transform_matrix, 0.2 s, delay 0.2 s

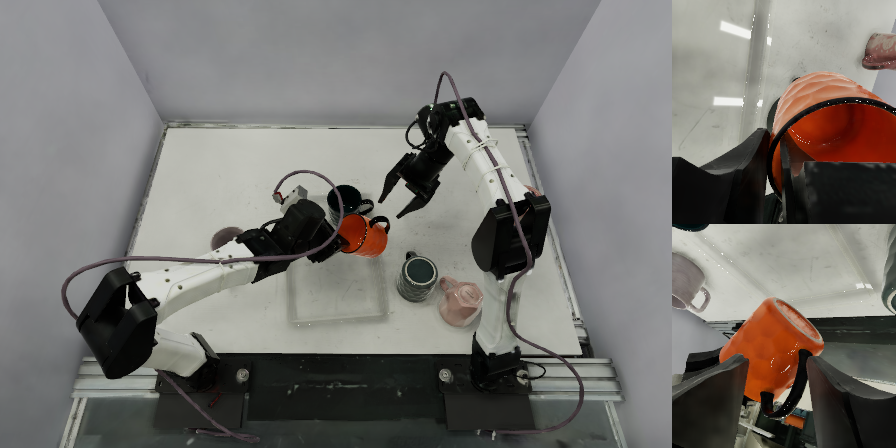R 329 -111 205, -12 43 -89, -56 -77 -30, 42. L 260 3 155, 60 -46 -65, 23 -68 69, 7. Camera -175 8 962, 51 1 -86, 0 -100 -1
right matrix: 0.820 -0.560 -0.120 0.329 -0.464 -0.772 0.434 -0.111 -0.336 -0.300 -0.893 0.205; gripper: 0.042
left matrix: 0.768 0.229 0.599 0.260 0.565 -0.683 -0.463 0.003 0.303 0.694 -0.653 0.155; gripper: 0.007

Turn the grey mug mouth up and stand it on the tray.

right matrix: 0.955 -0.267 -0.128 0.312 -0.247 -0.957 0.153 -0.130 -0.163 -0.114 -0.980 0.162
left matrix: 0.820 0.260 0.509 0.222 0.424 -0.874 -0.237 0.025 0.383 0.410 -0.827 0.153; gripper: 0.000
